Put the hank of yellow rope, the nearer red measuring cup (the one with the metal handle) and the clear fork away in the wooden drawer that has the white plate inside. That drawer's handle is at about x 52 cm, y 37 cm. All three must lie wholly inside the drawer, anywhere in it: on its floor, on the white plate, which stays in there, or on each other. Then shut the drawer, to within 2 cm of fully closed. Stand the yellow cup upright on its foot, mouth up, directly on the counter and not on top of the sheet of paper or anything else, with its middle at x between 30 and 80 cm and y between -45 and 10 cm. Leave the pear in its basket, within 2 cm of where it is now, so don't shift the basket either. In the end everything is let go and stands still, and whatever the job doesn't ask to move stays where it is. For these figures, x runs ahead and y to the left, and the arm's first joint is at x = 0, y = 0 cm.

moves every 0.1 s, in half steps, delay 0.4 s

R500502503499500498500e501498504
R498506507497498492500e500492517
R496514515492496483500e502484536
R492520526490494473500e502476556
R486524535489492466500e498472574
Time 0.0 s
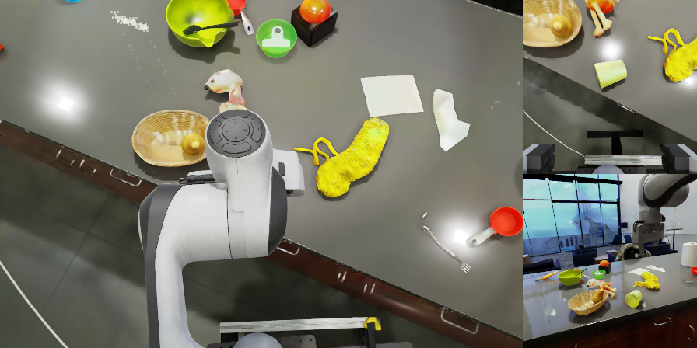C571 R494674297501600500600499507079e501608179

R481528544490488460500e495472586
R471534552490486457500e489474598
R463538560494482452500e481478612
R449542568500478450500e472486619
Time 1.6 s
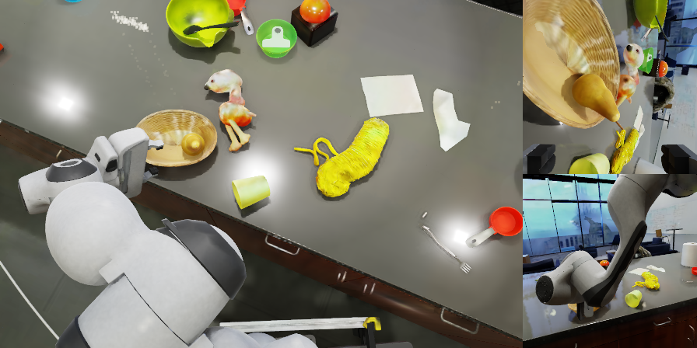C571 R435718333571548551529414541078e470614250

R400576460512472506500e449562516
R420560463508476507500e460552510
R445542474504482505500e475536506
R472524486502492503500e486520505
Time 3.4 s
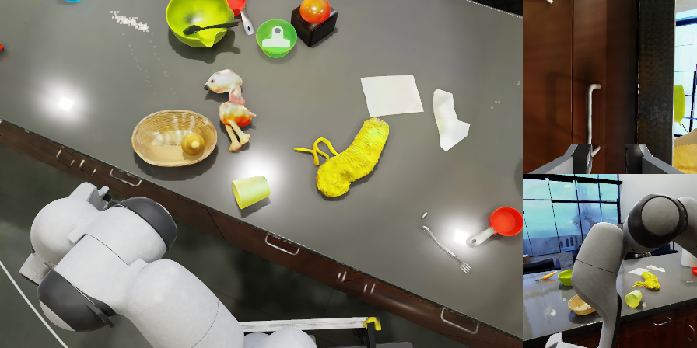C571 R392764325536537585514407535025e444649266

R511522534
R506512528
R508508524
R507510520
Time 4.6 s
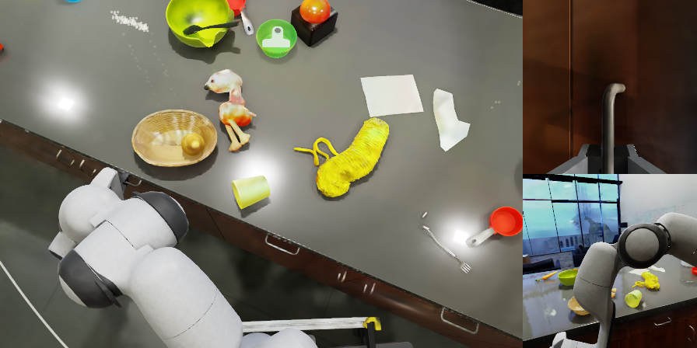C571 R398777340536537586514407534007e445660272

R485498464500500500492
R477498440500500500492
R470500423499500498493
R470500420
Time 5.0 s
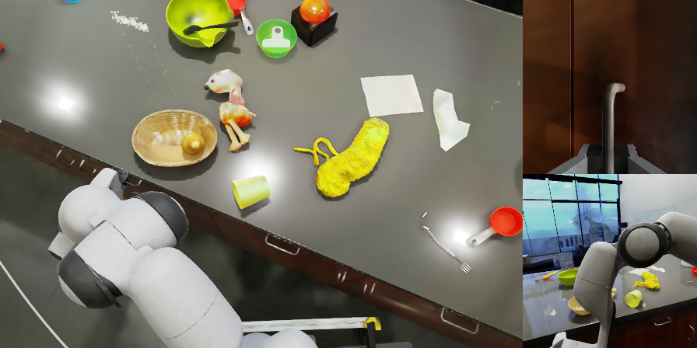C571 R398776339535537586514407534008e445660272

R473500430
R477500440
R476500438
R474500432
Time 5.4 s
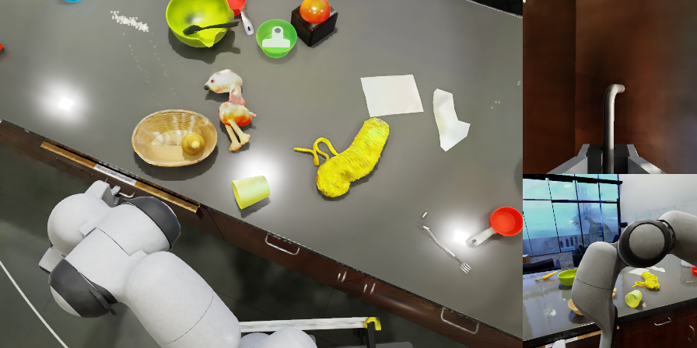C571 R393776328535538586514407535007e442659269

R473500430
R474500432
R475500434
R475500436
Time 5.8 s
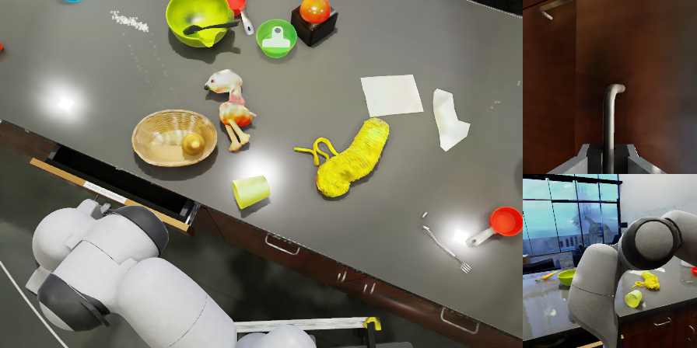C571 R387776315535538586514407535007e438659264

R475500434
R474500432
R474500432
R474498432
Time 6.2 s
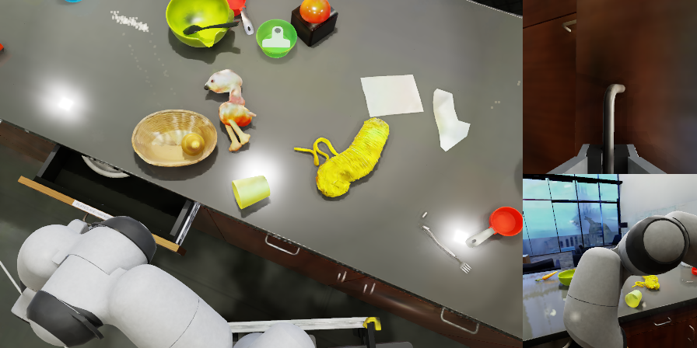C571 R382776301535538586514407535007e434660259

R474498432
R475498434
R475498434
R475498434
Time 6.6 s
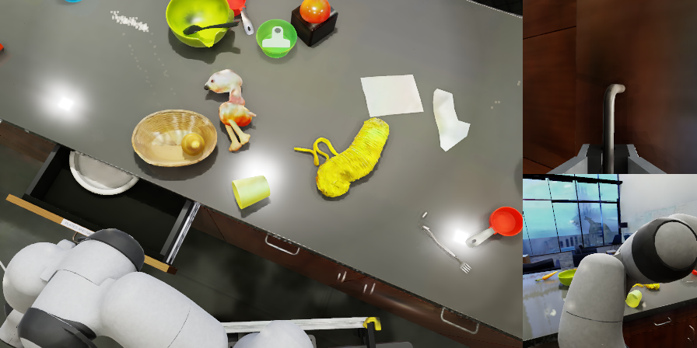C571 R376776288535538586514407535007e430662254

R475498434
R474498432
R474498432
R475498434
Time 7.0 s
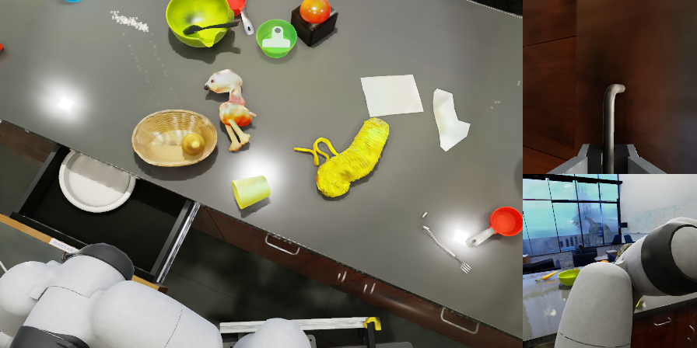C571 R370776275535538586514407535007e426664248

R480498443
R481498452
R492498476502502499524
R500498493502502499524
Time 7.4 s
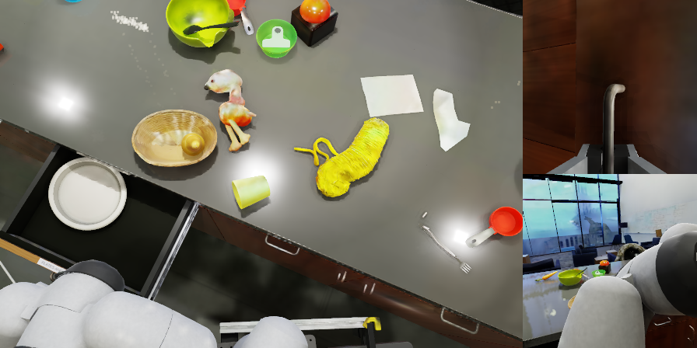C571 R365776261535538586514407535007e423668241

R504500502500502500522
hold
hold
hold
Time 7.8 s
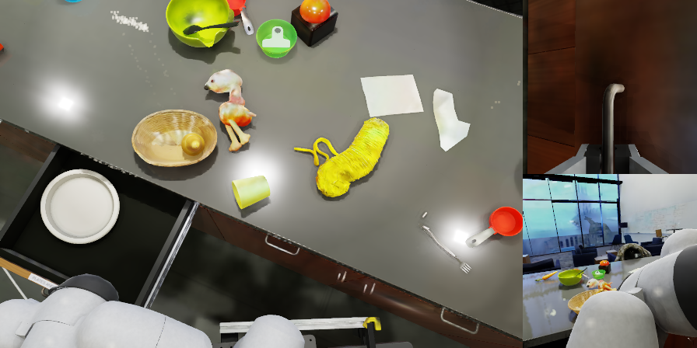C571 R362776253535537586514407534020e421671236

hold
R495482484
R489464466497500500500
R500430480488500504506
R516414508479500508506
R533410538470500513505
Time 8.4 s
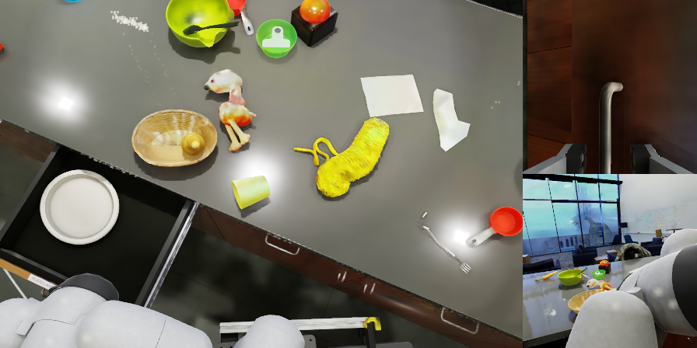C571 R362776253536537586515407535032e421669236

R534416539465500514500
R532424526467498512500
R528424524468498511500
R528426527468500514500
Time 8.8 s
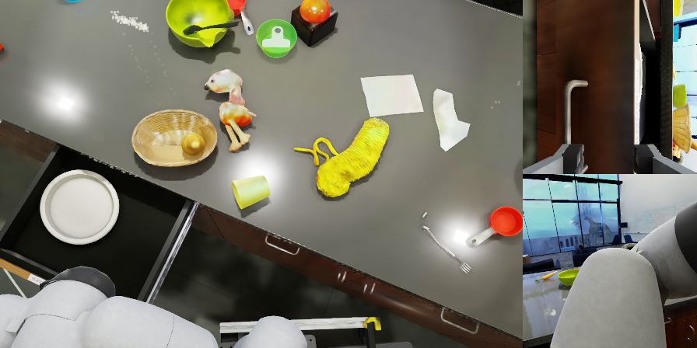C571 R362761251534548581519412544036e426657240

R529426528468500514500
R530420530467498512500
R532418529467498512500
R530412530470500513500
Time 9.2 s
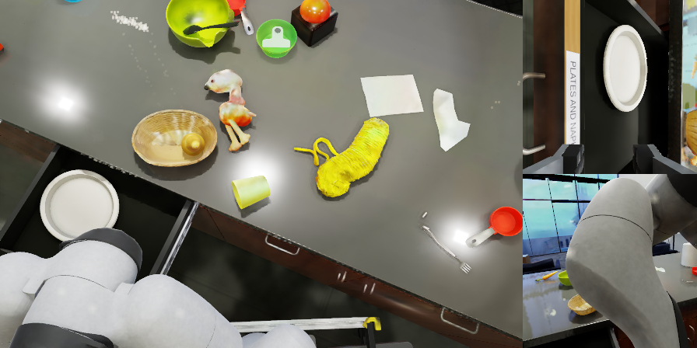C571 R368745257528568567527427563036e443636251

R531410532473500510500
R519446516485498506500
R507482502
R500510490
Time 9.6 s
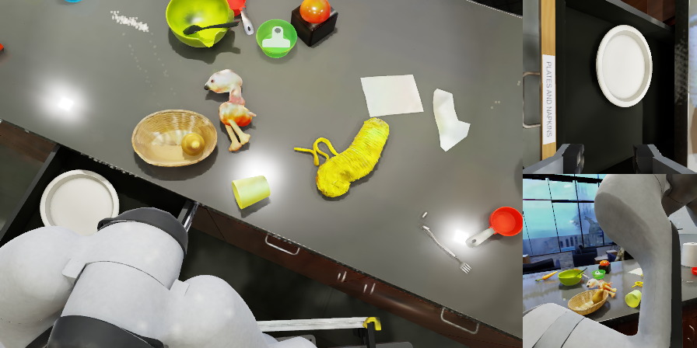C571 R373728264521585549533447578036e462621254

R497504500
R499498506
hold
hold
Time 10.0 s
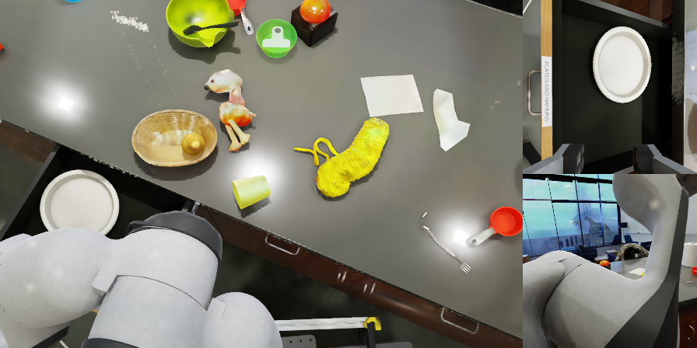C571 R377719266517590541535456583036e472613251

hold
R502500506500498497500e498500501
R514502519501496494500e504498499
R532506539503492490500e512492496
R549510556503486488500e521488492
R566516565502482483500e528484487
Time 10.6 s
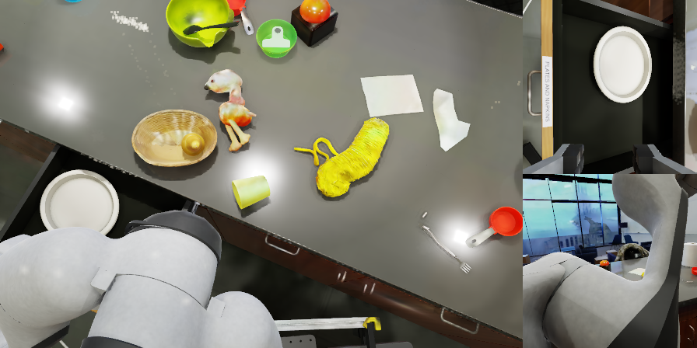C571 R377719267517590541534456583036e472613251

R584518575500480480500e530482483
R597518580499478476500e532480476
R611518582497476472500e531478472
R625520576494476469500e529480468
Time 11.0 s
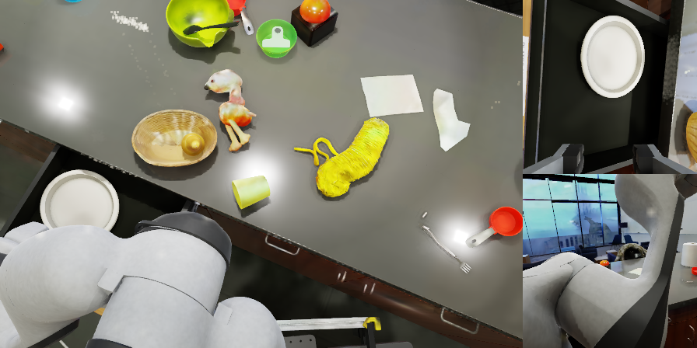C571 R385721275521587544524452584036e475612250

R636520571492476466500e526480465
R642520563489478466500e522482463
R646518551486480465500e518484461
R647516540483480468500e516484461
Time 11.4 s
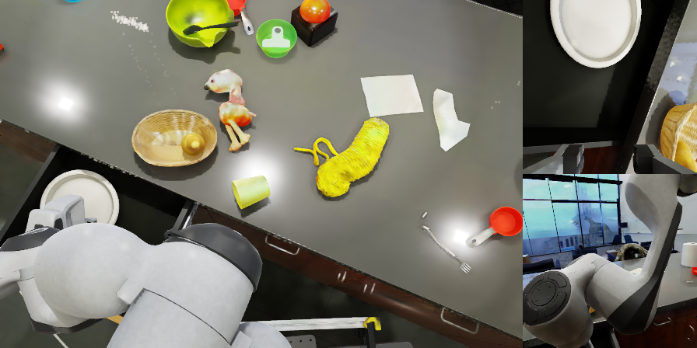C571 R406725292531583547500451587036e481608245

R645514526480482470500e511486462
R639514516478484471500e506490461
R626512505480486473500e499492466
R609510496480486477500e497494470
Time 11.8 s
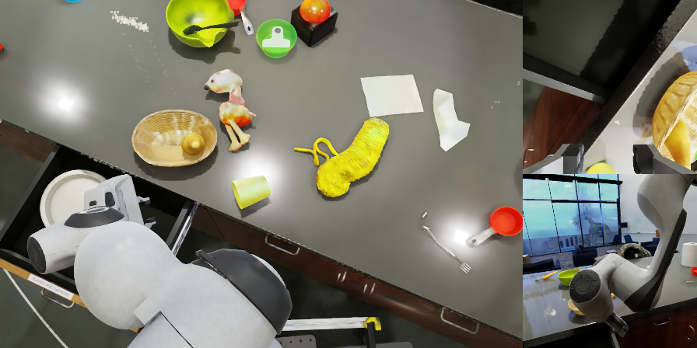C571 R437729304545577546474463589036e486605238

R596508491481490482500e496494471
R578506491485492486500e492496476
R555504494487494490500e494498485
R528500494494496495500e497498490
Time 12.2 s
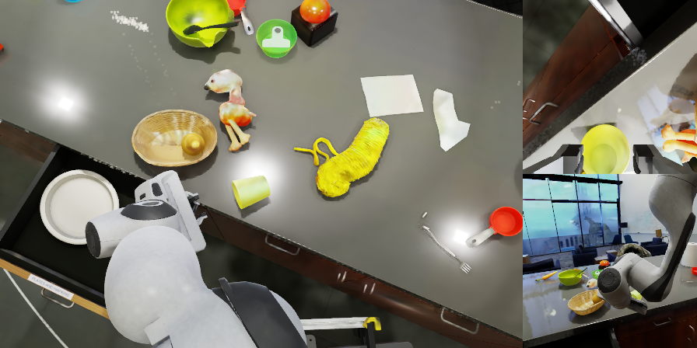C571 R466732307557572539458484589036e487603232

R509498498e499500496
hold
hold
hold
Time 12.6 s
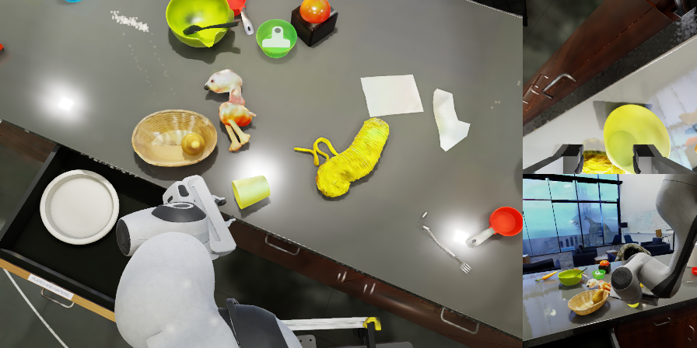C571 R481733305562571535453498588036e486602228

hold
R517522512500502500500
R536542521500504500500
R533542520
R520528517
R511514512
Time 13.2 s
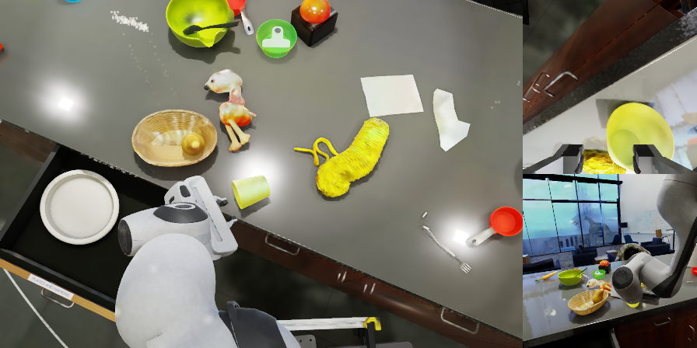C571 R482733305562570535452498588036e488602229

R514520505
R519522508
R510512510
R504508505
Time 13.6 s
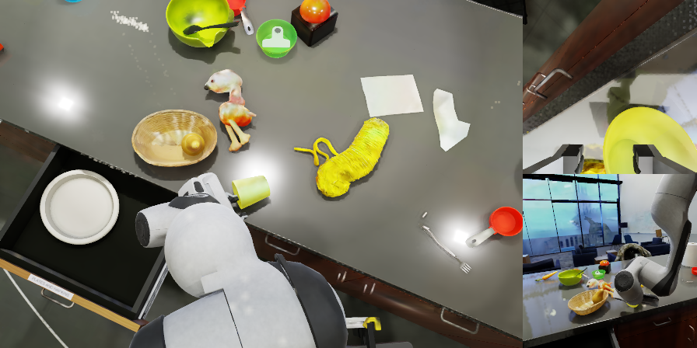C571 R488740309562571534454499589036e497605241

R501506502500502500463
R501502502500502500463
R498500501500500500478
R499502498500500500493
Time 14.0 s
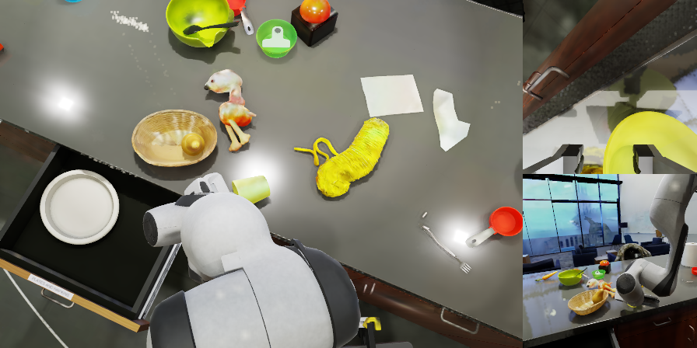C571 R490743310562571533454499589036e500606246

R499504496500500500493
R499504496500500500493
R499492496
R499482496
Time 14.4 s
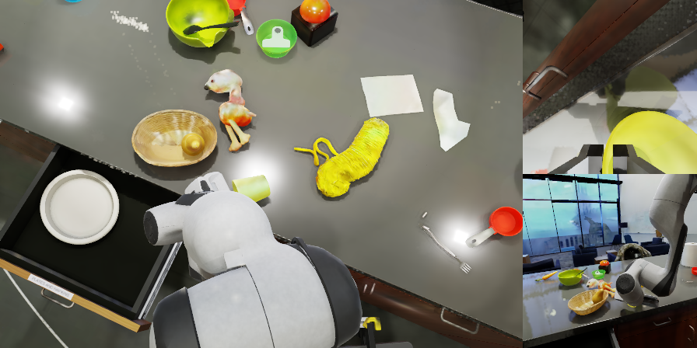C571 R491743310563571533454498589007e500606247

R499464496
R499452498
R499440498
R499434496
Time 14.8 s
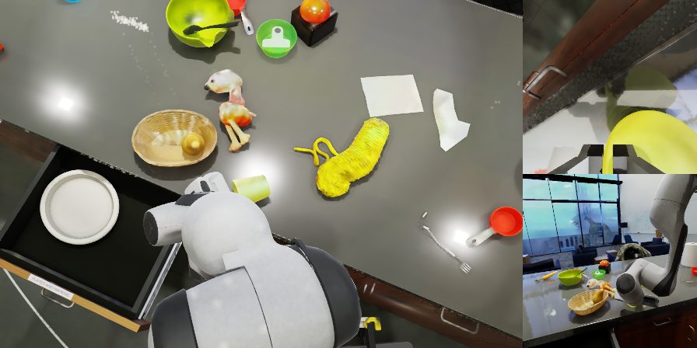C571 R491742310562570534454498589006e499606245

R499460496
R499488496
R500508497
hold
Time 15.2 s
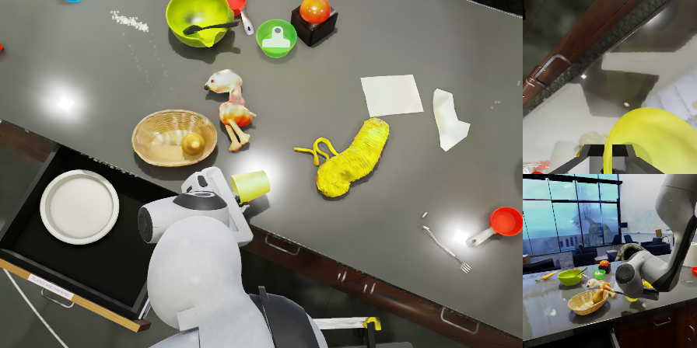C571 R491732311562570534454498589006e490602231

hold
hold
hold
R493500508502506506494e506500508
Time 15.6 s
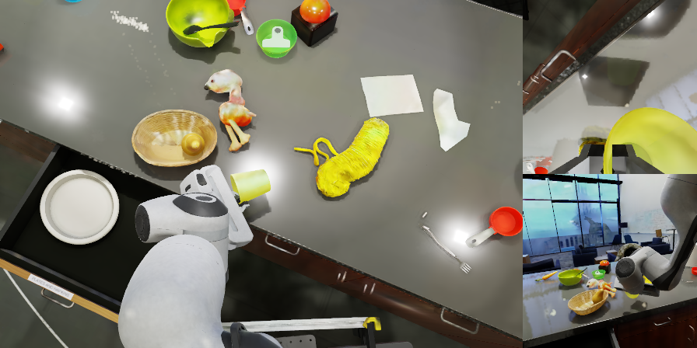C571 R491728310562571533454498589006e485602224

R478500534510520527494e522500526
R460498573521538554494e544502552
R461492614528554574494e564508575
R478482644534570585494e574516589
R507474670538584591494e578528594
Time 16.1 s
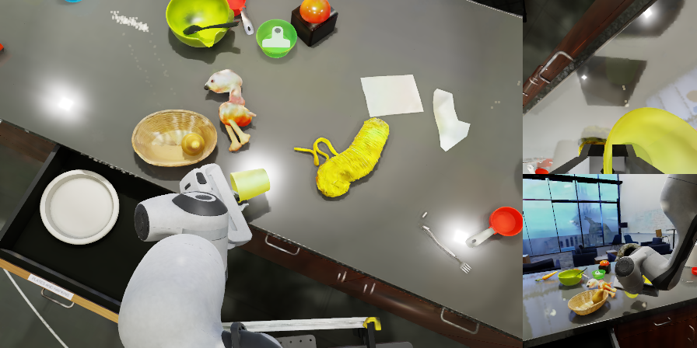C571 R489728311560572533458494591006e486602225

R549470686540592590494e582538596
R598476684540594583494e580550597
R632484669540590573494e569556588
R648488641537582560494e556556575
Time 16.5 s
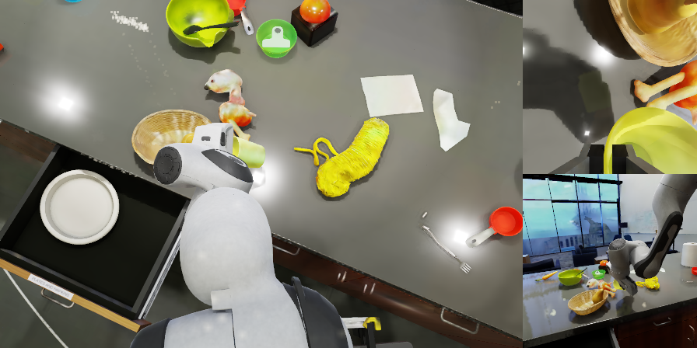C571 R483725336528590532516462591006e498604239

R643496608532568546494e546554561
R616498575524552532494e534544545
R570500540515530516494e518526527
R521502514505510506494e503510510
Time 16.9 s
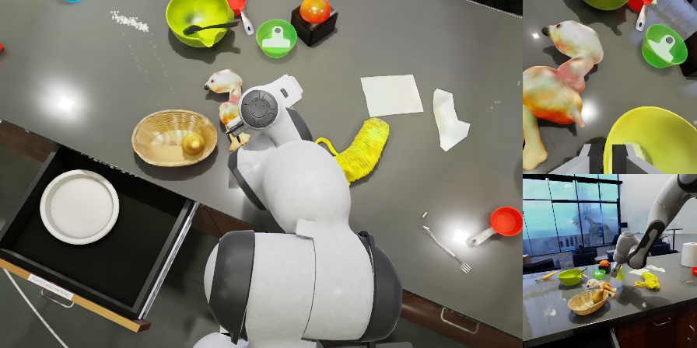C571 R507720372503586550587473542006e514613257

hold
hold
R504500499
R504500499
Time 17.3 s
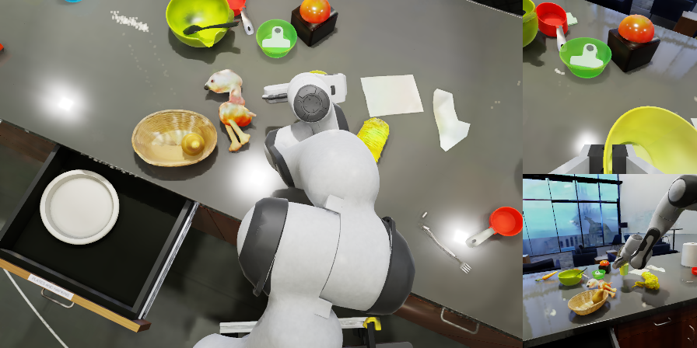C571 R527719386504579562599488509006e521621265

hold
hold
hold
hold
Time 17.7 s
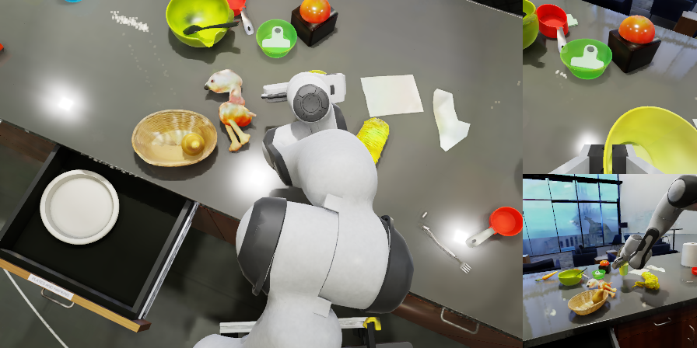C571 R527719386504578562599488508006e520621265

hold
R500528500
R500558500
R498564501
R499546506
R504520505
R500516503
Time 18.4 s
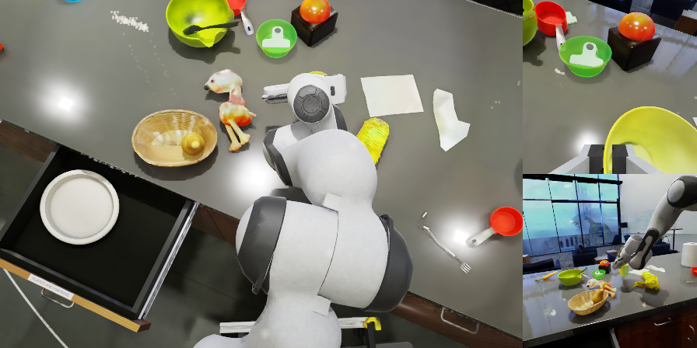C571 R527723385504579561599488508006e520622266

R498516501
R500512503
R501504504502500499526
R500502503502500499526
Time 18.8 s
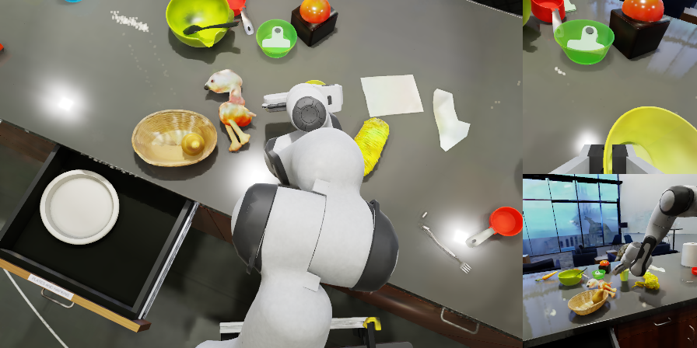C571 R527731386504579561599488509006e518627272

R498502501500500500523
R500502500
hold
hold
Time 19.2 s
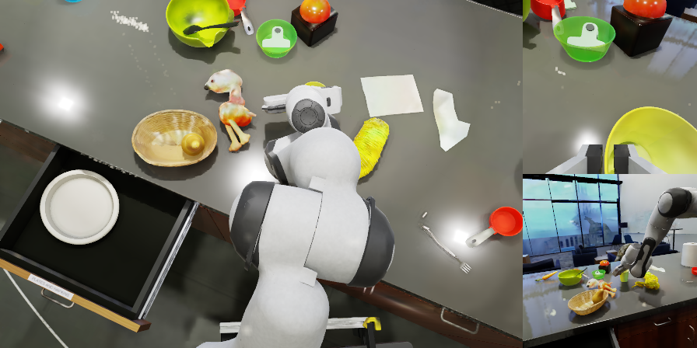C571 R527733386504578562599488509019e517628273

hold
R499492498
R500482497
R500464493
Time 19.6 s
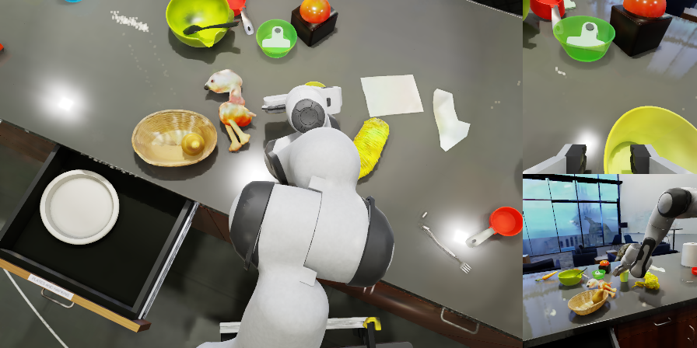C571 R527733386504579562599488509032e517627273

R500456490
R499448488500500500495
R500444490500500500495
R500466493
R499490496
R497508500
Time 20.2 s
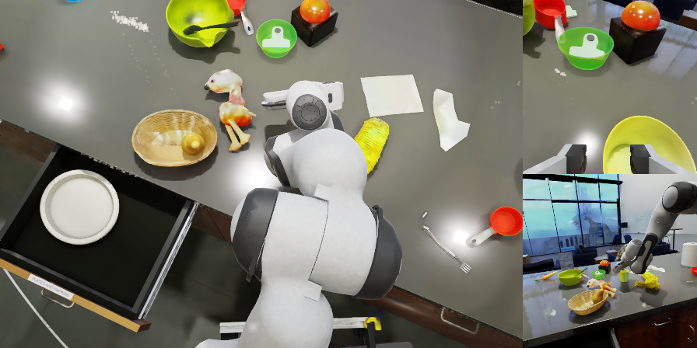C571 R527725385504578562599488509030e518624269

hold
hold
hold
hold
